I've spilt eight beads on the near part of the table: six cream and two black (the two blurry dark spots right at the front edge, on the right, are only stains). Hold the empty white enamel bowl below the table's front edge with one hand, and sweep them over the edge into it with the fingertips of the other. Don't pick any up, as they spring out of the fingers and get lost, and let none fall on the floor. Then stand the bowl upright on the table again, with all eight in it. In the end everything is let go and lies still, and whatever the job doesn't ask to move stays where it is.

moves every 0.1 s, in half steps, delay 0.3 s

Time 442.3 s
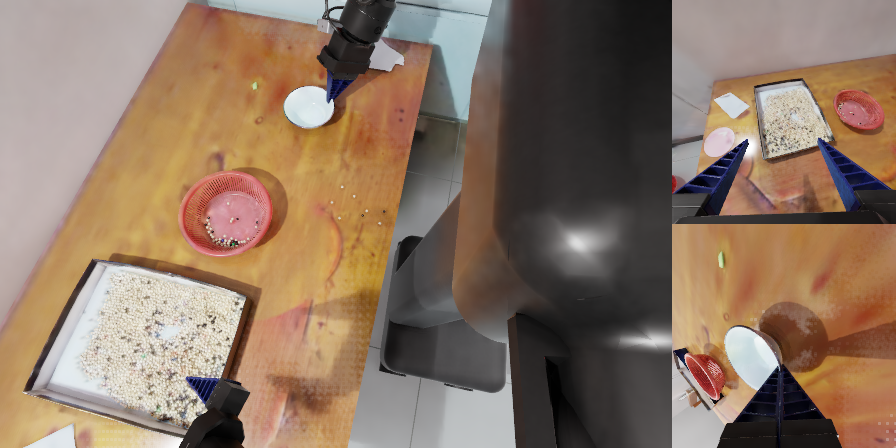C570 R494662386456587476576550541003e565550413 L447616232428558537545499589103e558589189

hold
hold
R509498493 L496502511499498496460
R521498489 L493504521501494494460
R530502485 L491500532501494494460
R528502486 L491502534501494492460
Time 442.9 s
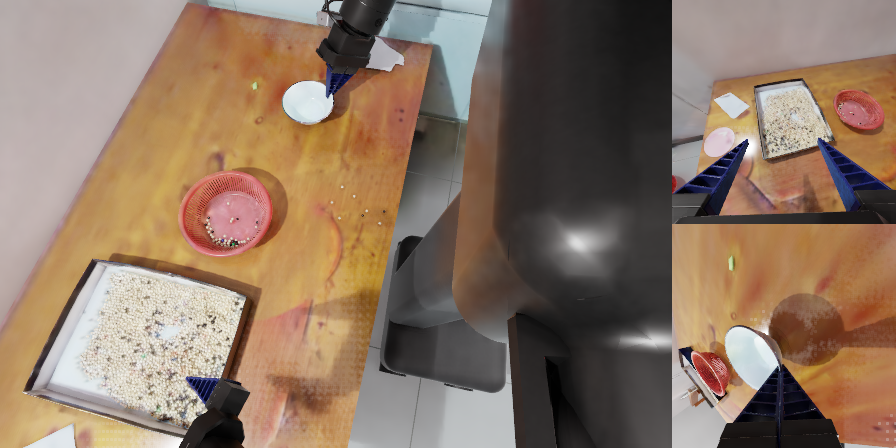C570 R494659386456587476576550541003e565546413 L447617232428559537545499589097e557590189

R526500486 L491500532499496494460
R526500486 L492500529499496494462
R528502486 L493502531501494494478
R528502484 L491502534501494494493
R528500486 L493504533501494492500
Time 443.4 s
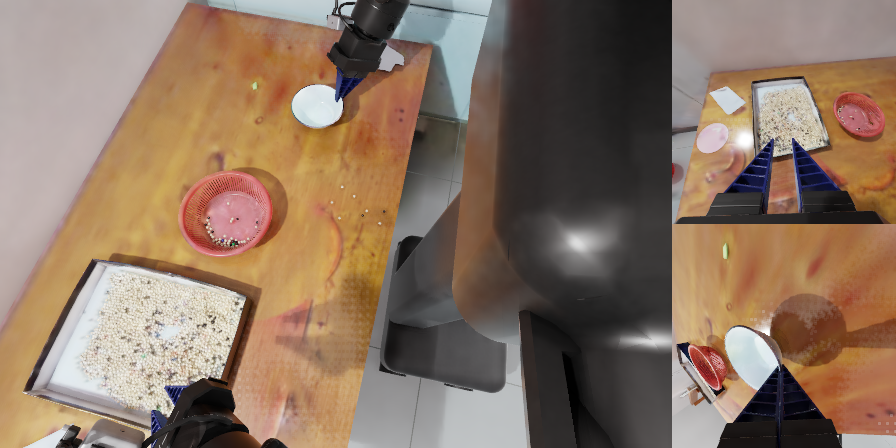C570 R500659383456586476576550541003e566543413 L445618238430564532539496592020e548594191

R526500486 L492502529501496492500
R526500486 L492502529501496494500
R526500484 L492504529501494494500
R524500484 L495504533501494492500
R524500484e538510494 L495504531501494492500
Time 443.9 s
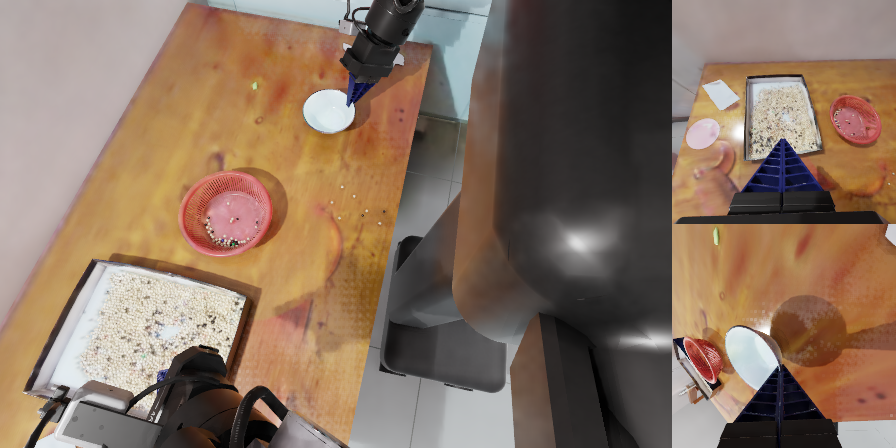C570 R506659379456586476576550541003e568541413 L443619245433568528533493594002e537599195

R524500484 L494504529501494492500
R524498486 L496506529501494492500
R524500484 L498506531499494492500
R526500484 L499506533499494492500e455496511
R526500484 L499506533501494492500e455490507
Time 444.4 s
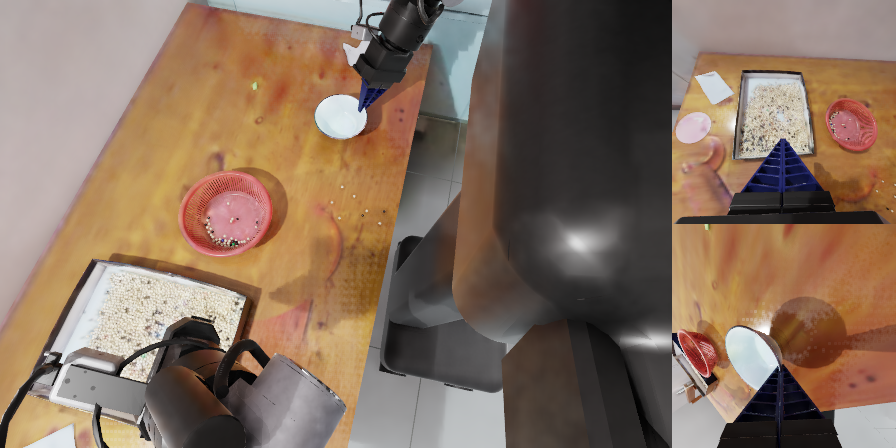C570 R512659376456587476576550541003e574542412 L442620252436573525526491596002e526601201

R524500486 L498506525499494492500
R524500484 L502508526499494492500
R524498484 L502508530501492492500
R526498484 L504508530501492492500e461488508
R524500484 L504508530501494492500e458482502
